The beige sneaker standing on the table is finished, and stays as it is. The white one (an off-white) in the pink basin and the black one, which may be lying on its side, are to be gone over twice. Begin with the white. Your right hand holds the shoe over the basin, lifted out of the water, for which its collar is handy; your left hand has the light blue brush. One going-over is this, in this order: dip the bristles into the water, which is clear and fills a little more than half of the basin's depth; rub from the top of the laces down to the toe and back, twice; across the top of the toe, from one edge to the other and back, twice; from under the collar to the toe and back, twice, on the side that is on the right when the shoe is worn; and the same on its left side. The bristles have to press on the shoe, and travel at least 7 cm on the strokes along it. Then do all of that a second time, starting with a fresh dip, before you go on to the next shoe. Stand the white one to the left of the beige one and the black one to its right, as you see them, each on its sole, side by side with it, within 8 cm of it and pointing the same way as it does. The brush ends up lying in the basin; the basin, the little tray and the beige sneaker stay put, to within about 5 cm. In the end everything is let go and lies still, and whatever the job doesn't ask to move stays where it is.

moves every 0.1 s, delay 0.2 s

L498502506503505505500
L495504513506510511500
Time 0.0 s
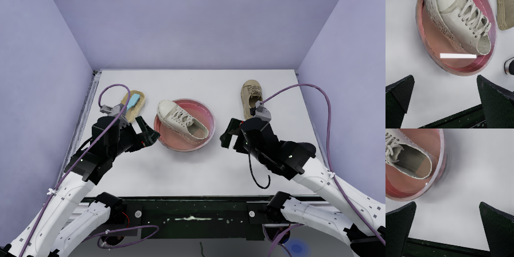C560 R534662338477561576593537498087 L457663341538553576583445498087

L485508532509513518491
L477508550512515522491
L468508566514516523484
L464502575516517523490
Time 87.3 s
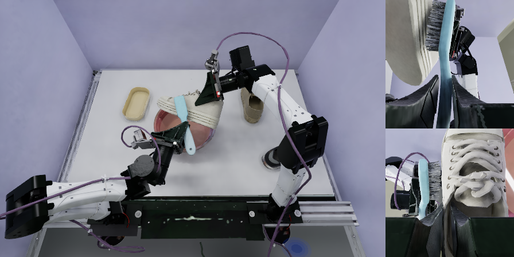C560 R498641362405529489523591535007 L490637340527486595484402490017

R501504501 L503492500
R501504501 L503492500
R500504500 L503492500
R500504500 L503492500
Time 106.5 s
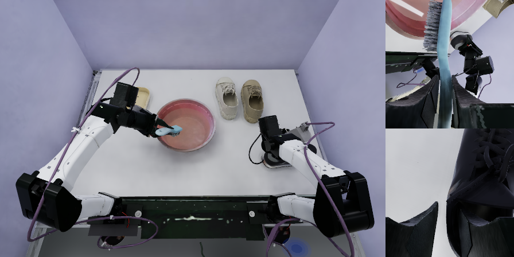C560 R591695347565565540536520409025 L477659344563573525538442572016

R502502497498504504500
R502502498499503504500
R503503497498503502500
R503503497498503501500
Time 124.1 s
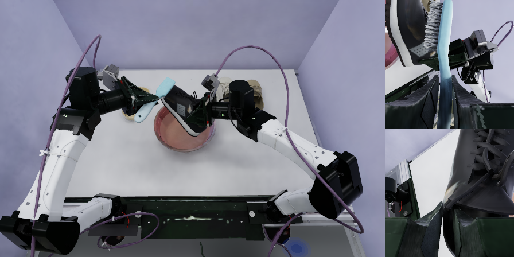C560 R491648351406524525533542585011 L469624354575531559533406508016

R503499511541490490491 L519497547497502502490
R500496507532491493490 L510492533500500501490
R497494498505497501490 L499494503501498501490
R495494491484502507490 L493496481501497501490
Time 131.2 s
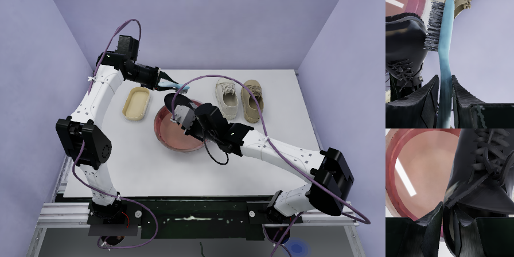C560 R494668353442557557546465582011 L480644384573563526528438573017

R503491509515490490491 L551490446517529504490
R503491509513492491491 L548494442513527503490
R502491509511495495491 L539498445507522503490
R502492508510495494491 L517490464510515501490
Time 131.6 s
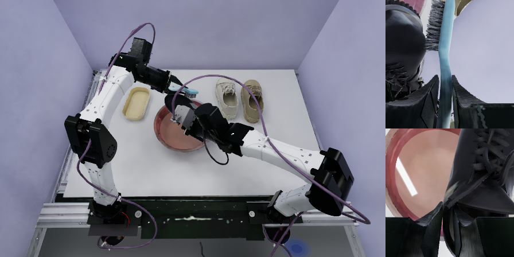C560 R494668353442558557543462582011 L493646377576563517539436566017

R502491509512493493491 L502483483515511500490
R502492508510494494491 L494480494515507499490
R501492507508496497491 L494477497513504498490
R497493504502499503491 L492468503512500497490
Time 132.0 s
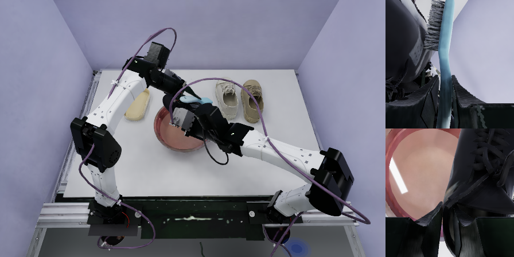C560 R495667354442557557536455582011 L502645368577564508550432554017

R493494501497500509491 L490460509513497495490
R487494499489502518491 L483451518514493493490
R482493498483504526491 L475449523513490492490
R479490500477506532491 L468445524513486491490
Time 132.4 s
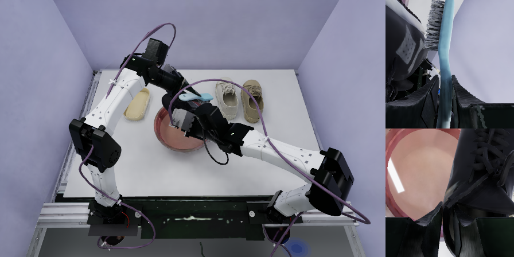C560 R494667354441557557534453582011 L502642369578562511550428549016

R477487500472507536491 L465441521514485490490
R476482499469506538491 L465439510516485490490
R475477498467504540491 L467437502518486491490
R476468497466502541491 L469441490518486492490
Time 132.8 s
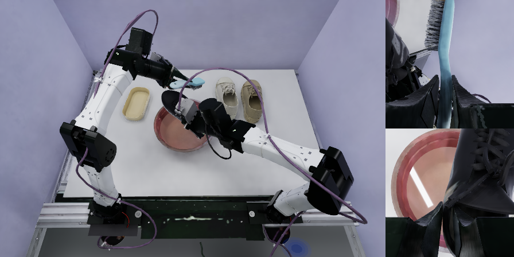C560 R490665354431551551550483585011 L493631378579555527539421548016

R477461496465500542491 L471450484517487493490
R480454495464498541491 L474460478516487493490
R482449494464496540491 L476464474516487493490
R487444492463492538491 L479469468517487493490
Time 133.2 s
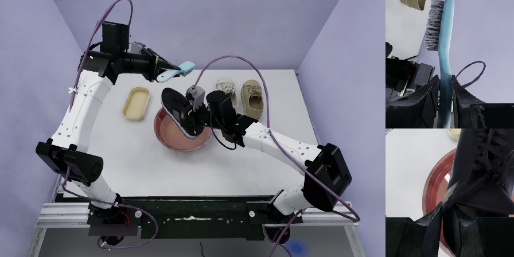C560 R485661355419540542555530578011 L484615374579544544527412540016

R492442490462490537491 L481470463518488493490
R499442488460486534491 L484475459518489491490
R505443486459484531491 L487480458518491490490
R513445484458480527491 L492490459516493489490
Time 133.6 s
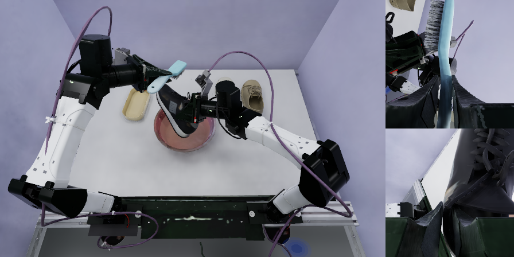C560 R483648356408523531538572558011 L478608361576533556518407531016

R519447482457478524491 L496496461514495488490
R526454483461477519491 L501505469510497488490
R530461486465478514491 L503510475508498488490
R526472490476482509491 L504510487506499491490
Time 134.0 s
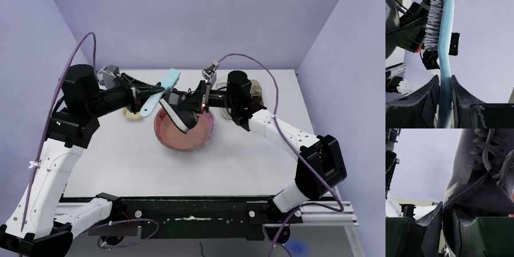C560 R485634355401506515510596527011 L476608345576520562508403521016

R522481494484487505491 L503509495505499493490
R514490494491491503491 L501501502505498495490
R508497495494494501491 L500498504505497497490
R505501496496496500491 L500495503505497498490
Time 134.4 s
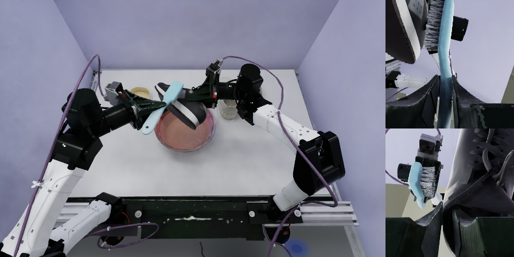C560 R492626354400497501497600505011 L477613339578513561501402520016

R504504499497498499491 L499495503505497498490
R504506501497499499491 L498496503504498498490
R503506501497499499491 L498497503504498499490
R503506502497500499491 L498498503503498499490
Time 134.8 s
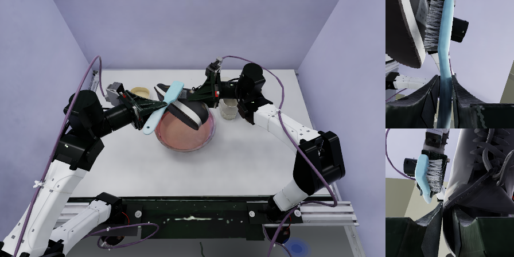C560 R493624353400495497495600504011 L478612339578511562500402518016

R502506502 L499499502
R502505501 L499500502
R501505500
R500505499
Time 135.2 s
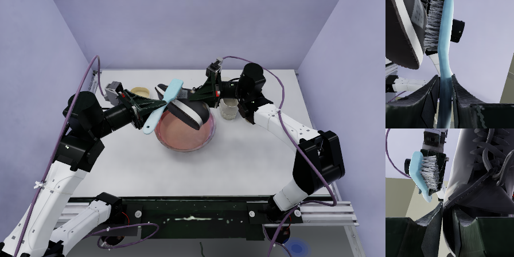C560 R494624353400495497495600503011 L477612340577508563498401515016

R500504499
R500505499
R500504499
R500503500
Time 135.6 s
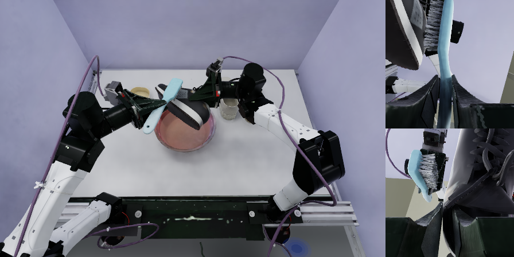C560 R494624353400495497495600502011 L477611340577508563498401515016

hold
hold
hold
L504511495497500501490
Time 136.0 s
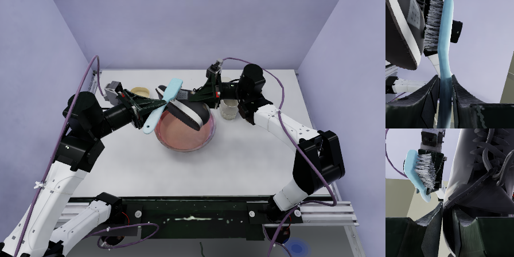C560 R494625353400496497496600501011 L477611340577508563498401515016

L508521491496501502490
L508528491498501506490
L506529494502502509490
L495521513500496507490
L488518527496492505490
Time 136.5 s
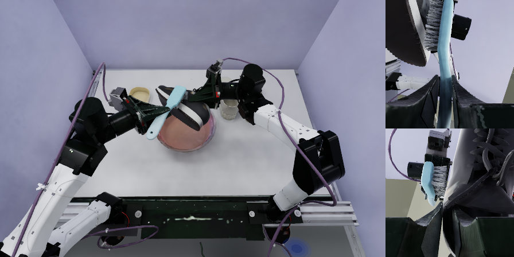C560 R494625353400496497496600501011 L479617337578511562500402517016

R500498499 L475517550483483497490
R500498499 L463515569473476489490
R500498499 L460512566466474480490
R500497497503498501491 L461509555463475473490
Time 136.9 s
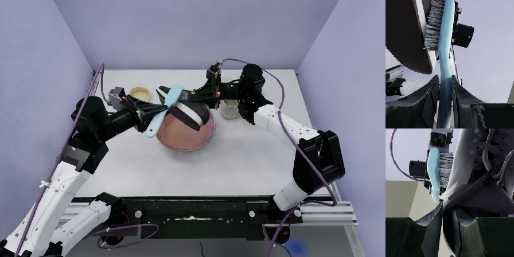C560 R494626354400497498497600499011 L476620344573514567499402521017

R500496496503498501490 L483501518479488484490
R500494495504497501490 L501494491495499497490
R500494496504498501490 L521493460512511509490
R500494497504499501490 L533492439522519516490
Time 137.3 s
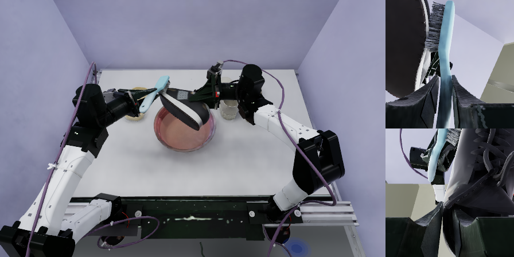C560 R494627354400497499497600497011 L467622358563520575476413543017

R500495499 L536497436527523520490
R499496502 L529505446527521521490
R500497502 L510515486516509518490
R500497502 L496520515506499514490
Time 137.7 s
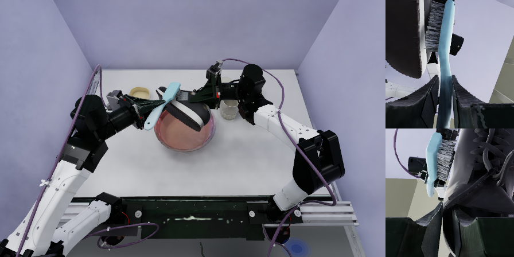C560 R494626353400496496496600500011 L476617342573512567491404527017

R500497502 L479519546488487502490
R499498502 L465515565475479491490
R500497500 L460510562467476480490
R500496499 L461507553463476473490
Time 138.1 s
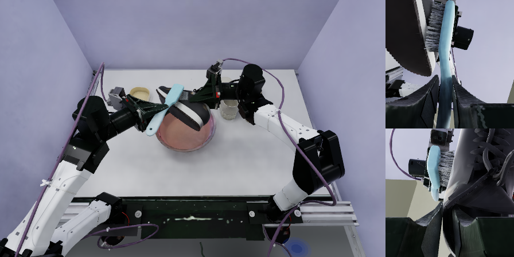C560 R494626353400497497496600500011 L476620345572514568499402521017

R501496498 L484499516480489483490
R501494497503498501490 L502492489496500496490
R501494497503498501490 L522490459511512508490
R501496497 L534490438520519514490
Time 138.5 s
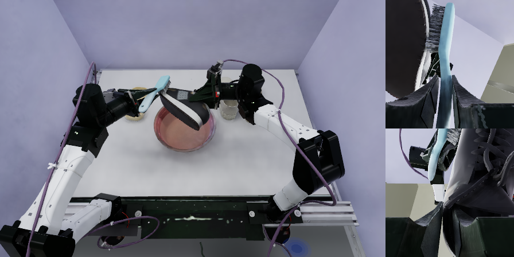C560 R494627354400497499497600498011 L467622359562520576476413543017

L537495436518521512490
R500502501 L530503447511519509490
R500504501 L515504473510511510490
R500504501 L507502489513506512490
